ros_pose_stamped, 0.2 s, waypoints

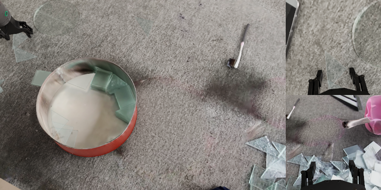R 476 -321 147, 79 23 -56, 27 -96 -2, 72. L 475 639 22, 20 16 -97, 60 -80 -1, 61. Camera 135 10 826, 38 20 -90, 46 -89 0
right_pose: {position: {x: 0.4757, y: -0.3213, z: 0.1470}, orientation: {x: -0.876, y: -0.116, z: -0.462, w: 0.070}}
right_gripper: {position: 0.0724}
left_pose: {position: {x: 0.4747, y: 0.6385, z: 0.0217}, orientation: {x: -0.940, y: -0.316, z: -0.122, w: 0.044}}
left_gripper: {position: 0.0611}

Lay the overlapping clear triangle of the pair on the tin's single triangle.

left_pose: {position: {x: 0.4761, y: 0.6346, z: 0.0174}, orientation: {x: -0.940, y: -0.317, z: -0.123, w: 0.040}}
left_gripper: {position: 0.0597}
